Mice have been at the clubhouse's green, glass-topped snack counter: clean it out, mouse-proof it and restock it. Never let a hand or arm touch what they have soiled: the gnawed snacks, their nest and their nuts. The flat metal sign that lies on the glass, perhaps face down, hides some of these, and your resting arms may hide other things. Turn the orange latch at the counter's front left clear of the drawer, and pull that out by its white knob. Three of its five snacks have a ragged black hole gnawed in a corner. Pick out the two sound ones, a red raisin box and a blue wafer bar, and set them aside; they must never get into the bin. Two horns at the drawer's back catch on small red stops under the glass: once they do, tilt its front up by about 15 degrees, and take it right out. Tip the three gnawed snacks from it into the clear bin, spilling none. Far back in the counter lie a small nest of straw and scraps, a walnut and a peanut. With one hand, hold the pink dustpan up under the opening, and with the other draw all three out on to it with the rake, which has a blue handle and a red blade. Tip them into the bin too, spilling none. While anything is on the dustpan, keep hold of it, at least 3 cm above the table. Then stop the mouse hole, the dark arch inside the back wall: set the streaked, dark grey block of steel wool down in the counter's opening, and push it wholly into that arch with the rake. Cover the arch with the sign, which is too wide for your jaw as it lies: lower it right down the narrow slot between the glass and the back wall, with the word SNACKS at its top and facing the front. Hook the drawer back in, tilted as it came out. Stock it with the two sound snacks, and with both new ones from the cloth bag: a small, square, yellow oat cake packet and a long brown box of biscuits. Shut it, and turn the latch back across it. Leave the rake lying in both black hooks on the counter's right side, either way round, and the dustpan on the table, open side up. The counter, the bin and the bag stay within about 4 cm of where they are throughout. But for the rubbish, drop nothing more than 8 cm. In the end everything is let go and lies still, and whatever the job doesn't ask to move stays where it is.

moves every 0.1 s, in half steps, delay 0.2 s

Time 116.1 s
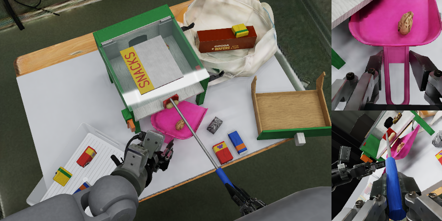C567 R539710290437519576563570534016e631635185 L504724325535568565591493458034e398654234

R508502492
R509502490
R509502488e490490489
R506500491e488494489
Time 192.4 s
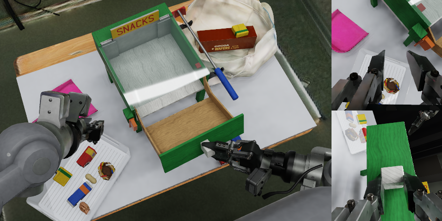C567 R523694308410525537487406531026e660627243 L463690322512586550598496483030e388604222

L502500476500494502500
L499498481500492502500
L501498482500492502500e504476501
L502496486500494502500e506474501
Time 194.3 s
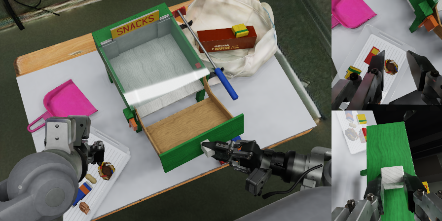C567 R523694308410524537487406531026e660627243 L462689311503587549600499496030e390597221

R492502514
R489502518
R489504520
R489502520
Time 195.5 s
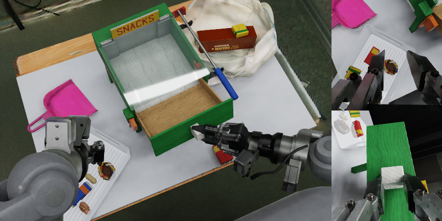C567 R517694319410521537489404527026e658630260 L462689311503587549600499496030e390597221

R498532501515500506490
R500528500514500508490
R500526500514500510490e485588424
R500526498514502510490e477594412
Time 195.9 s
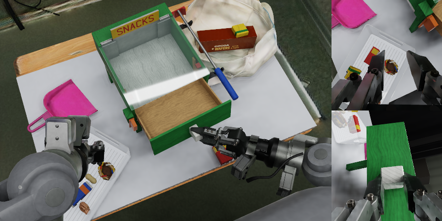C567 R517699319409514538493402517026e657636261 L462689311503587549600499496030e390597221

R501524502512504511490
R501516504508504508490
R501516502507502504490e478548449
R500514500507502504490e472554439
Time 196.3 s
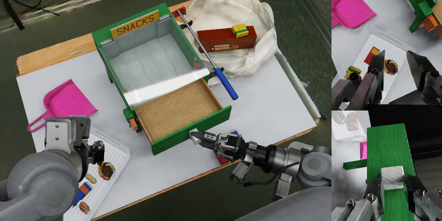C567 R517704319408503539499400506026e653652247 L462689311503587549600499496030e390597221

R503514505507504506490
R503512505507502506490
R501512502507502504490e470542457
R500512502507502504490e463548445
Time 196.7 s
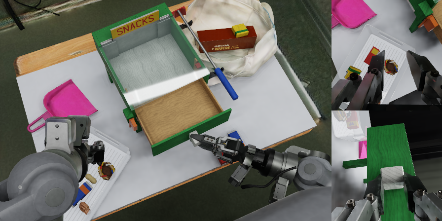C567 R517707319408498539502400501026e648660239 L462689311503587549600499496030e390597221

R502506507
R502502507
Re484516475
Re484516475
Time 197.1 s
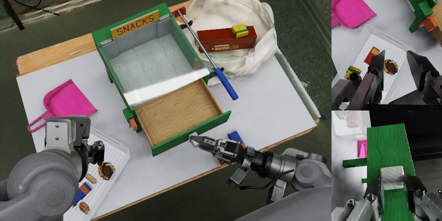C567 R517708318408496539504400497026e645665234 L462689311503587549600499496030e390597221

R501498504
hold
hold
R502500500500502500519
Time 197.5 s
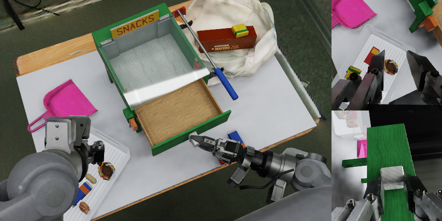C567 R517708319408495539504400497026e643667231 L462689311503587549600499496030e390597221

R502500500500502500519
R500500500500500500516
R498502500498500500506
hold
hold
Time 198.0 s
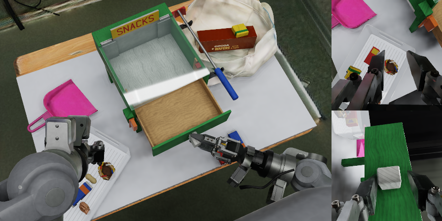C567 R517708319408495540504400497043e643667231 L462689311503587549600499496030e390597221

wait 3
R514502493
R526502488
R546504483501498496500e516468477
R559504478502498492500e524452479
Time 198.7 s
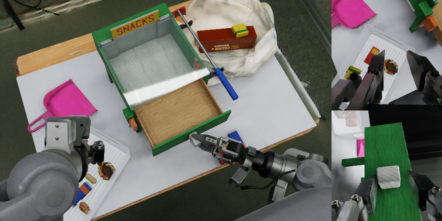C567 R519708318408495540504400498043e644664230 L462689311503587549600499496030e390597221

R553506485501496482500
R536508487502492469500
R525500492505490466500
R520498495505488466500
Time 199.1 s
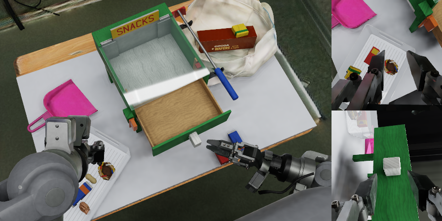C567 R529710315407507537491400497043e650654229 L462689311503587549600499496030e390597221

R517500496505488464500e535426540
R515502498505488464500e530428543
R512504495505488464505
R513504497505488464505
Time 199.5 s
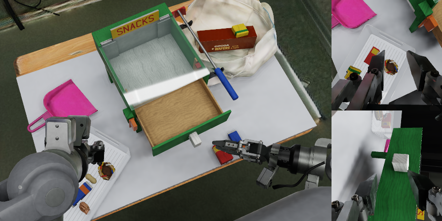C567 R533711314410530530466406493043e656642234 L462689311503587549600499496030e390597221

R513502499505488464505
R512502503505488464500e512454549
R509502504505488466500e511454561
R508504502505488464500
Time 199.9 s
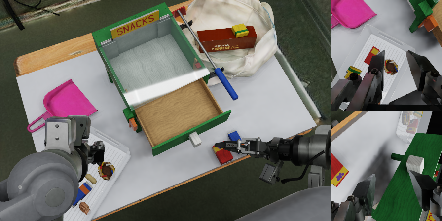C567 R537713315419553525443419488049e658634242 L462689311503587549600499496030e390597221

R508506502505488464500
R504504501505486466500
R505506505505488466505
R502504507505488466505
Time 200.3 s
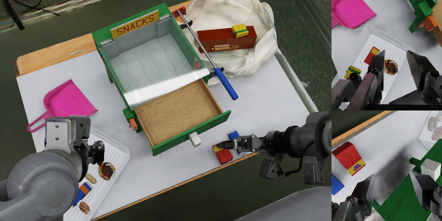C567 R540716315434572521425437481049e659627255 L462689311503587549600499496030e390597221

R500506506505486464500e478456616
R500506506507486465500
R501508504507486465500
R501510502505486464500
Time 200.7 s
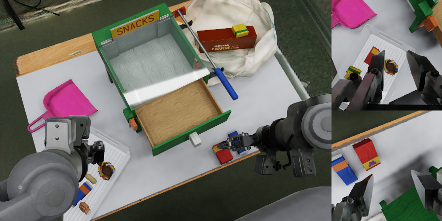C567 R542718316451585519414456475053e656621273 L462689311503587549600499496030e390597221

R501510502505486464500
R501510504505486464500e408452623
R499512504504488468500e412468601
R495510503503490474500
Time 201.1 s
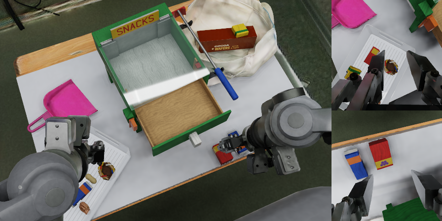C567 R544720317474595518407481467053e643609299 L462689311503587549600499496030e390597221

R496508501502492484500
R495504503501496494500
hold
hold
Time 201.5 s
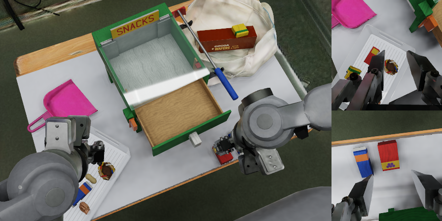C567 R544722317488597519408496462053e630605313 L462689311503587549600499496030e390597221

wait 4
R500510498
R502520499500498500500
R504542493500494500500
R506560491
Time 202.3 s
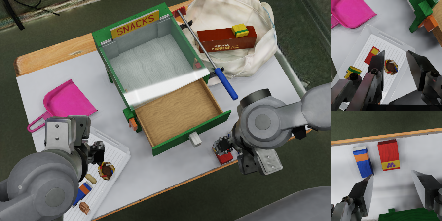C567 R543723317488597519408496461053e628606315 L462689311503587549600499496030e390597221

R510568486
R509566490497498497500
R506556491
R503548495
